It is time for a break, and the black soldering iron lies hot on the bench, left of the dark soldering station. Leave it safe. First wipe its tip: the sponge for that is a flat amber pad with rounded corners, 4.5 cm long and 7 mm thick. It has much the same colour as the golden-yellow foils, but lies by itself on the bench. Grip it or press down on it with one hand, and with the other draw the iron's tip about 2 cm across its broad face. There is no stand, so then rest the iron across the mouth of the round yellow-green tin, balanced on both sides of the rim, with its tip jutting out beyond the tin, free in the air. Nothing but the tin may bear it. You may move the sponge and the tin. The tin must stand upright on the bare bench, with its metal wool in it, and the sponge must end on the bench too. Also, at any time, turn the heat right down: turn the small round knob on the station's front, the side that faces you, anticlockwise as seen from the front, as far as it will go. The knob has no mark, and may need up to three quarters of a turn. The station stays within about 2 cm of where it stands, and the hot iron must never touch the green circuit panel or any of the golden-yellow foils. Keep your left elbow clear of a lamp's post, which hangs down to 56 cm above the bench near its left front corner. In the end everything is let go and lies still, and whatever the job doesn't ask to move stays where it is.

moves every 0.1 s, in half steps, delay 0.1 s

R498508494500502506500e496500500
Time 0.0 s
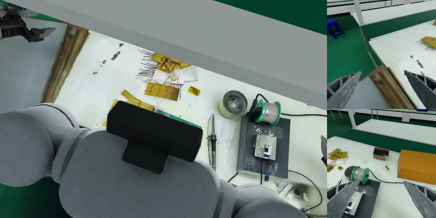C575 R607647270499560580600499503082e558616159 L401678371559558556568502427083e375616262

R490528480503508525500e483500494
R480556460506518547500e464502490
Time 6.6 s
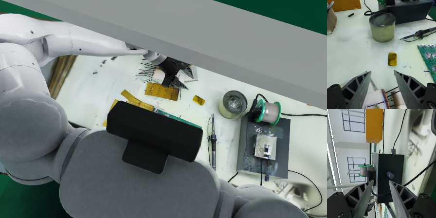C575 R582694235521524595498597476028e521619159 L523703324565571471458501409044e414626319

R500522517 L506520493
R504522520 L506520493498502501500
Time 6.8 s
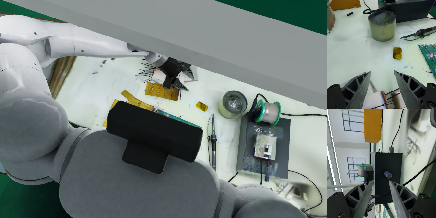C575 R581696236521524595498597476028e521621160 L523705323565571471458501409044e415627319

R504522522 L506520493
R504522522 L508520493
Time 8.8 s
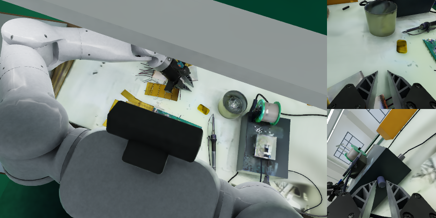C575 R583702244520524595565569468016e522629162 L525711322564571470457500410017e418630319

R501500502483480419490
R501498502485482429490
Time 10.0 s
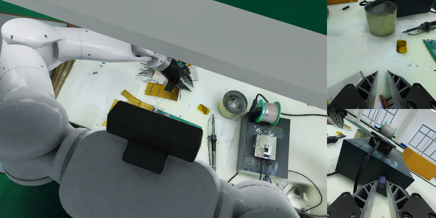C575 R583702244520525595585448496015e510638171 L525711322564571470457500410017e418630319

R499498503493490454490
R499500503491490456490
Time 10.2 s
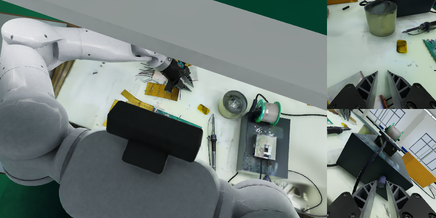C575 R583702244520525595577437500015e508641174 L525711322564571470457500410017e418630319

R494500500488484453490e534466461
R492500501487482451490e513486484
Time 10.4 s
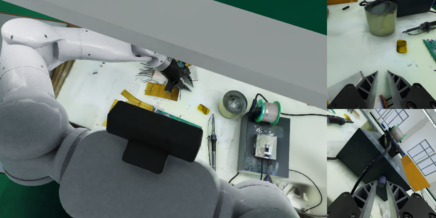C575 R584702244523524594563423504015e511638170 L525711322564571470457500410017e418630319

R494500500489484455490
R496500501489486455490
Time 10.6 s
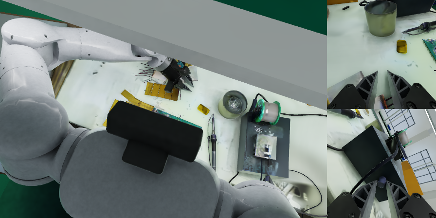C575 R584701244521524595548413512015e512637169 L525711322564571470457500410017e418630319

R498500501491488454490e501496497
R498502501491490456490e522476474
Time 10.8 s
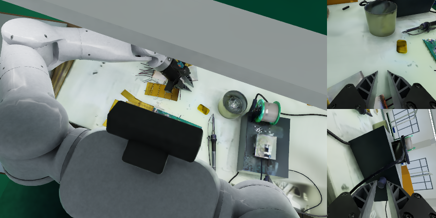C575 R583701244521524595531407517016e510638171 L525711322564571470457500410017e418630319

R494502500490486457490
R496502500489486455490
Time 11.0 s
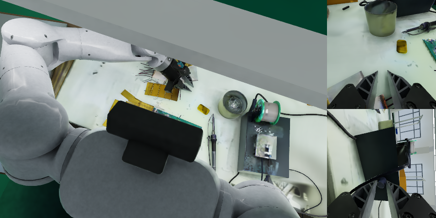C575 R583701244522524595515403521016e512636169 L525711322564571470457500410017e418630319

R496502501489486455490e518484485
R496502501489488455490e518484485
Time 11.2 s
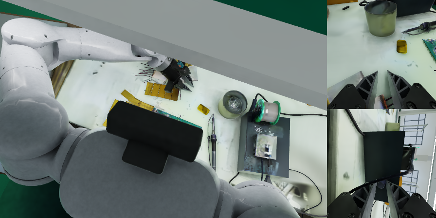C575 R583701244521524595497403525016e513635168 L525711322564571470457500410017e418630319

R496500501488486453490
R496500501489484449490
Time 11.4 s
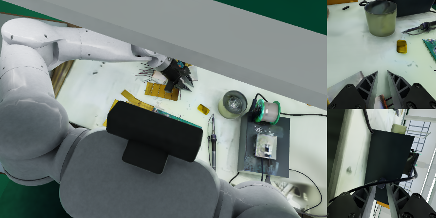C575 R583702244522524595480406528016e514633166 L525711322564571470457500410017e418630319

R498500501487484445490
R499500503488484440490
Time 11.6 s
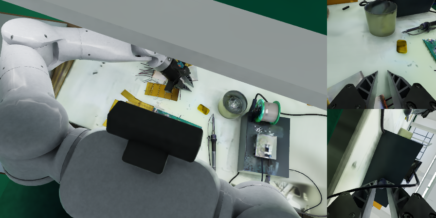C575 R583702244521524595460414531015e515633166 L525711322564571470457500410017e418630319

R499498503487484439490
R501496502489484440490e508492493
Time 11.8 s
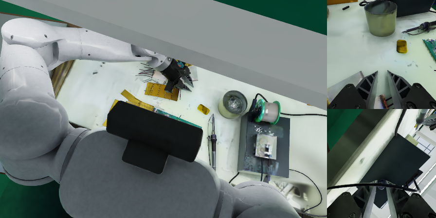C575 R583702244521525595445423532015e514633166 L525711322564571470457500410017e418630319

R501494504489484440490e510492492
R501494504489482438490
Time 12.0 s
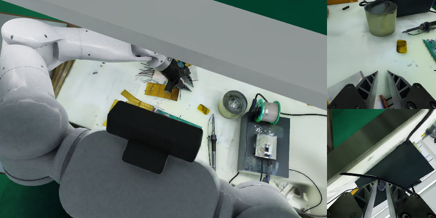C575 R583703244521525595424443532013e515632166 L525711322564571470457500410017e418630319

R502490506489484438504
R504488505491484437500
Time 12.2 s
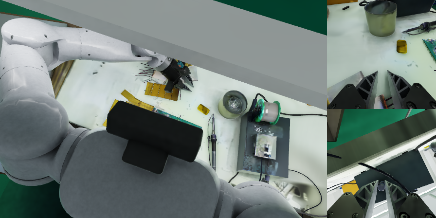C575 R582704244520526594412463529011e515632166 L525711322564571470457500410017e418630319

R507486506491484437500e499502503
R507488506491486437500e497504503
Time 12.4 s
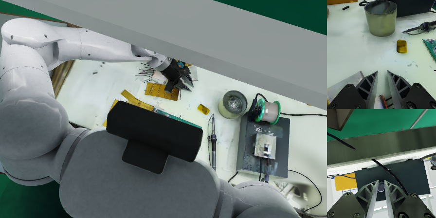C575 R582704243520526594404485524010e514633166 L525711322564571470457500410017e418630319

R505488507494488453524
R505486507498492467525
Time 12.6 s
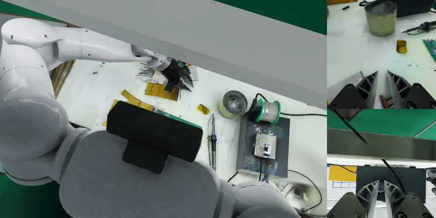C575 R582704243519527594402505519013e514633166 L525711322564571470457500410017e418630319

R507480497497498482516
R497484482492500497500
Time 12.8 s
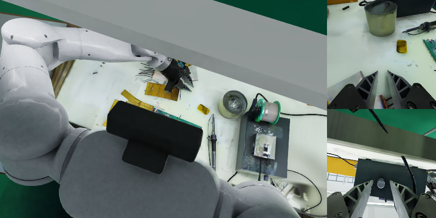C575 R582702244519525595402515516031e513634167 L525711322564571470457500410017e418631319

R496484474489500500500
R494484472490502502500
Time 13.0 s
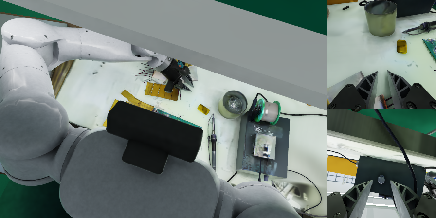C575 R582700243519527594403516515033e511631166 L525711322564571470457500410017e418631319

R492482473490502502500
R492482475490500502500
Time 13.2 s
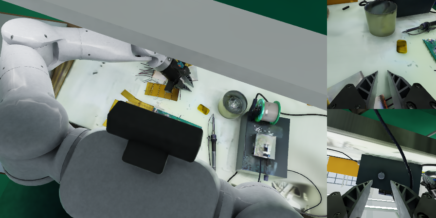C575 R581699240520531593403516515033e510627165 L525711322564571470457500410017e418631319

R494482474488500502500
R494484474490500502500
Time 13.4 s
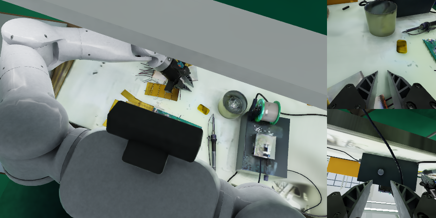C575 R580697238519534592402516514033e509624165 L525711322564571470457500410017e418631319

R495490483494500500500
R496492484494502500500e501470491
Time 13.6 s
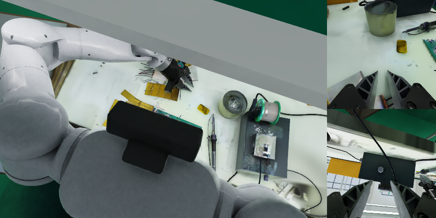C575 R579695236519537591402516514033e508621164 L525711322564571470457500410017e418631319

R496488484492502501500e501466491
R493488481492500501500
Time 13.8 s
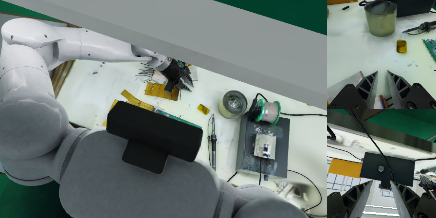C575 R579695235519539590402516514033e508618163 L525711322564571470457500410017e418631319

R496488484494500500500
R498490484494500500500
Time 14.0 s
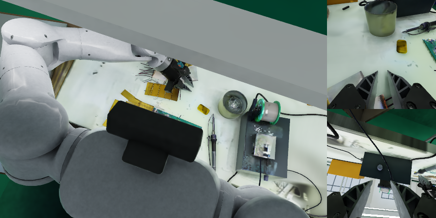C575 R578693233519541589402516514033e507615163 L525711322564571470457500410017e418631319

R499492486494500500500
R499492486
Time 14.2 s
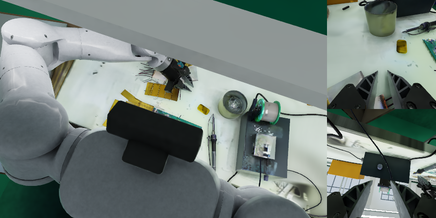C575 R578692232519543588402516513033e507613163 L525711322564571470457500410017e418631319

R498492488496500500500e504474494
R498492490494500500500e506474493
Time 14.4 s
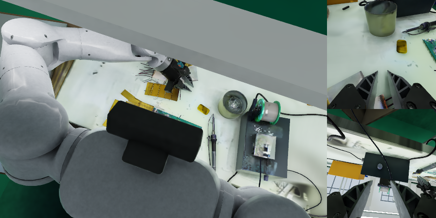C575 R577692231519544588402516513033e507612163 L525711322564571470457500410017e418631319

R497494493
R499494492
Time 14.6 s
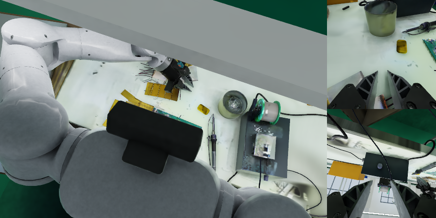C575 R577691230518546587402516512033e507609162 L525711322564571470457500410017e418631319

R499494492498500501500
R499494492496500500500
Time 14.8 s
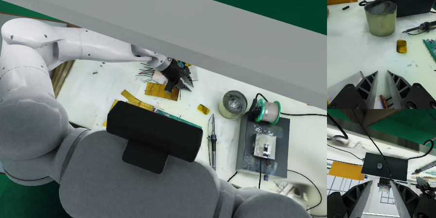C575 R577691229518546587402515512033e507608162 L525711322564571470457500410017e418631319

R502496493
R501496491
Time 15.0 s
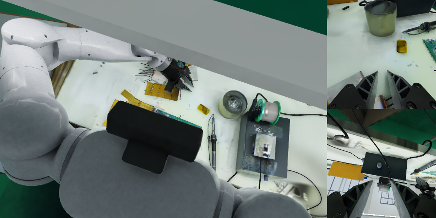C575 R576690229518547586402515512033e507607162 L525711322564571470457500410017e418631319

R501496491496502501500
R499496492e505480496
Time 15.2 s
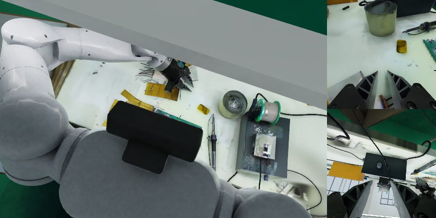C575 R576690228518548586402515512033e507606162 L525711322564571470457500410017e418631319

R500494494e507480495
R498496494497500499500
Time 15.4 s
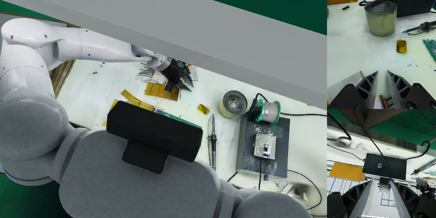C575 R576689227518549585402515513033e507605162 L525711322564571470457500410017e418631319

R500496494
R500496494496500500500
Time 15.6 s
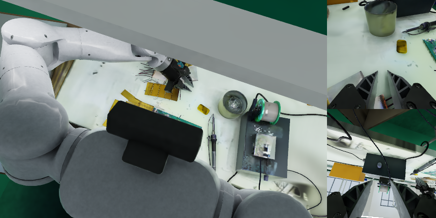C575 R576689227518549585402515512033e507604162 L525711322564571470457500410017e418631319

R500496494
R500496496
